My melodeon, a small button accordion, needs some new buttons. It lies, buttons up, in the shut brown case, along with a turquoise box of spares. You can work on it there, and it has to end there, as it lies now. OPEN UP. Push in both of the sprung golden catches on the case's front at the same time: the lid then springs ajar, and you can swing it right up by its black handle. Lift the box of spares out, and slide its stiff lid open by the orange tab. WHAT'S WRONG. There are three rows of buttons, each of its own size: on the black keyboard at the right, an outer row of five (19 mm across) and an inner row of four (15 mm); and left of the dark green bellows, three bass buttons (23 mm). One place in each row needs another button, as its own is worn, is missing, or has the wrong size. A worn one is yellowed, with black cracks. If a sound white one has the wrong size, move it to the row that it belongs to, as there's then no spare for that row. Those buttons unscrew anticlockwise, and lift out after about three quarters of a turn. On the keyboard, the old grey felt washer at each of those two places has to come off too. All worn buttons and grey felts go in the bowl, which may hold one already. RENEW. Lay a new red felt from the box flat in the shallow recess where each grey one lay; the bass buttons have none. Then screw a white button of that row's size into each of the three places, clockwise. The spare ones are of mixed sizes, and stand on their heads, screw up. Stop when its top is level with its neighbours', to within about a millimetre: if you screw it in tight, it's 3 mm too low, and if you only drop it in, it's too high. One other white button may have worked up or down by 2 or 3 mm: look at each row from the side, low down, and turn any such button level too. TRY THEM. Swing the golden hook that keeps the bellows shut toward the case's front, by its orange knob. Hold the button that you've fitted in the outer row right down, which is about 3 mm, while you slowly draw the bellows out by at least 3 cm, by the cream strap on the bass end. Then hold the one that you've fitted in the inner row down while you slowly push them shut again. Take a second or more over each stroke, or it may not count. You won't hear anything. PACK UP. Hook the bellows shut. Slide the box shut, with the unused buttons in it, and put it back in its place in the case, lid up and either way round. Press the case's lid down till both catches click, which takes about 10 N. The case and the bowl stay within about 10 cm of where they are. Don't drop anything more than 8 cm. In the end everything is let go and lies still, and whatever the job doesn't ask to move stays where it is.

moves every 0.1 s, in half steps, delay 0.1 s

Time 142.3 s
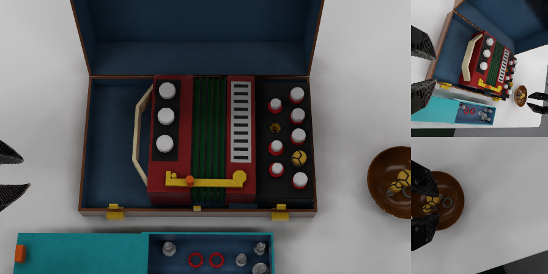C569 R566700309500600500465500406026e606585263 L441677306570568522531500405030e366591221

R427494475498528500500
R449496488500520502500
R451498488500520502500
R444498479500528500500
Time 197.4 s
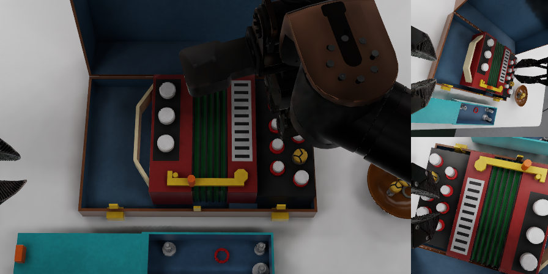C569 R521694330500600499476501597023e576624270 L440677307570568521530499405029e366592221

R499496504
hold
hold
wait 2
R508496489500514500511
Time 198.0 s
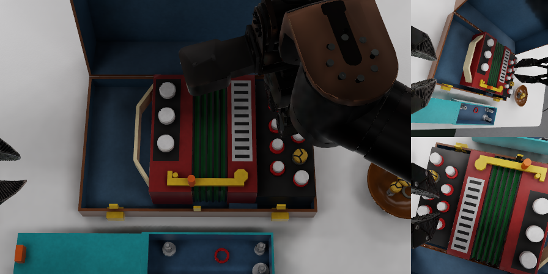C569 R521693331500600499476501597023e576624270 L440677307570568521530499405029e366592221

R516494475500530500511
R519496465500534500508
R517496465500532500500e516488501
R510500476498518500500e514478510
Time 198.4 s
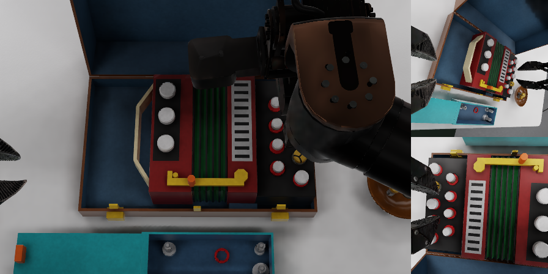C569 R524692325499600500499500600033e578624269 L440677307570568521530499405029e366592221

R514496486500516498495
R516498483500520498495
R513500478500518498500
R508502485498512500500
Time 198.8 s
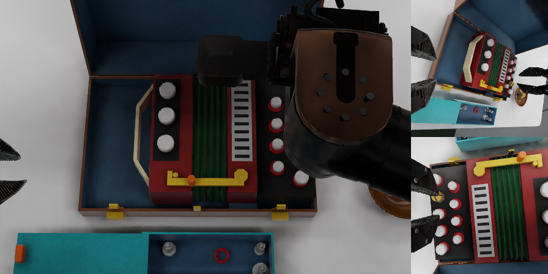C569 R526691323500600500510500599029e579622269 L440677307570568521530499405029e366592221

R506506487498512500500e505486505
R508508487498514500500e505486505
R511504490502514498500
R510508488500514498500
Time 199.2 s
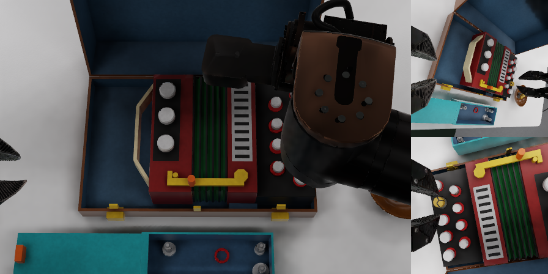C569 R527692321499600500521500598028e580621270 L440677307570568521530499405029e366592221

R508510489498512498500
R503508491
R501506496
R501504496
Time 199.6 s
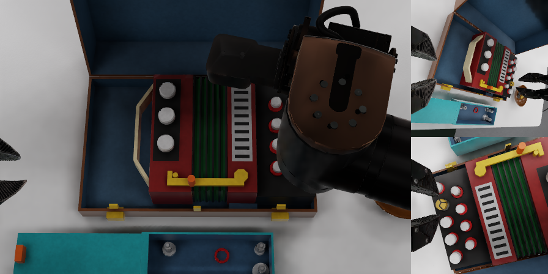C569 R528692320500600500526500597028e580621270 L440677307570568521530499405029e366592221

R501504496
R501502496
R501502496
hold
hold
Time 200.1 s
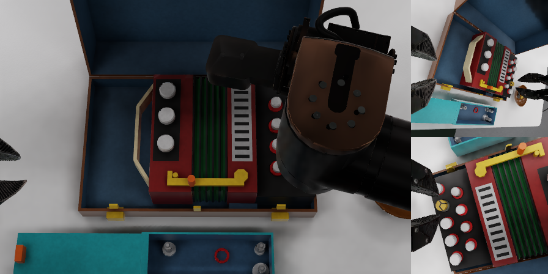C569 R528693319500600499526501596028e579622270 L440677307570568521530499405029e366592221

hold
R502502500
R502504500
R502510500
R502514502
R500510502
R498510502
